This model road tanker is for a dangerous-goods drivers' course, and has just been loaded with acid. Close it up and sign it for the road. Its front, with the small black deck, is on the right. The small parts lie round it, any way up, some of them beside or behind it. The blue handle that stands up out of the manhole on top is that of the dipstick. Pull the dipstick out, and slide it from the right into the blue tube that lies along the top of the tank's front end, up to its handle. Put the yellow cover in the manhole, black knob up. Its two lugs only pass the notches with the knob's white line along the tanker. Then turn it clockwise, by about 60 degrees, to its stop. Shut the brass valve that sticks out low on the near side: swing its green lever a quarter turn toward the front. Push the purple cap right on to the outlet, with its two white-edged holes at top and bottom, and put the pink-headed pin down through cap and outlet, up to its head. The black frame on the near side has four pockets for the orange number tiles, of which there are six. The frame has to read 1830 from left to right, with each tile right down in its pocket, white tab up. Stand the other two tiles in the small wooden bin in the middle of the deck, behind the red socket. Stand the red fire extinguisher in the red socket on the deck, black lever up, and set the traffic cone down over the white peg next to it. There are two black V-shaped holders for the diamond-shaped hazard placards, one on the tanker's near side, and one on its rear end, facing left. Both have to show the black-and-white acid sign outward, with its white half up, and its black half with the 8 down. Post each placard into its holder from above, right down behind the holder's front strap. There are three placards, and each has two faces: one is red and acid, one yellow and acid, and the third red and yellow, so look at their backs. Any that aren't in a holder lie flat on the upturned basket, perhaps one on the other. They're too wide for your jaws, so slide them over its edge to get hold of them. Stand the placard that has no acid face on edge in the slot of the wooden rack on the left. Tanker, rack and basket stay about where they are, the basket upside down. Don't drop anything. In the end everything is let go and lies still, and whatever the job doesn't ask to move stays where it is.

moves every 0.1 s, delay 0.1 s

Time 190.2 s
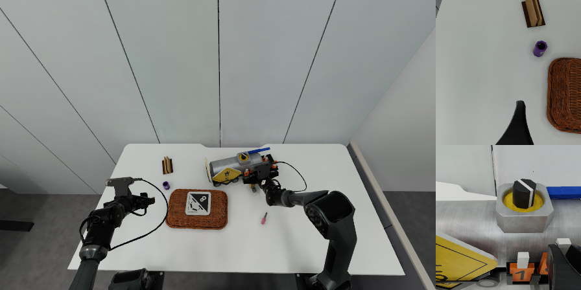C551 R536704384477543587597500525009 L417678335494579561599499510060

hold
hold
hold
R500503500
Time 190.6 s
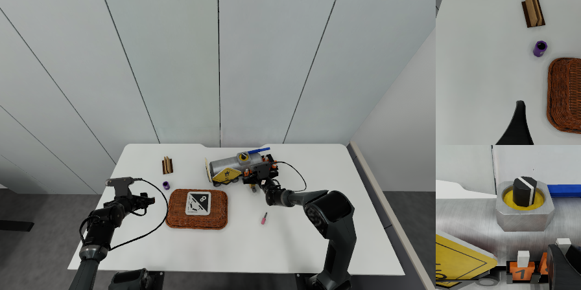C551 R536705384477544587597500526009 L417678335494579561599499510060

R500507500
R500510500
R500512500
R500510500
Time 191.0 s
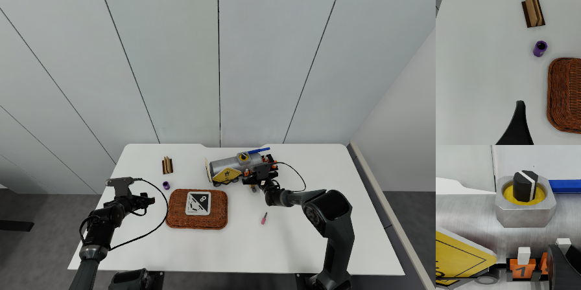C551 R536707384477545586597500525009 L417678335494579561599499510060

R500507500
R500503500
hold
hold
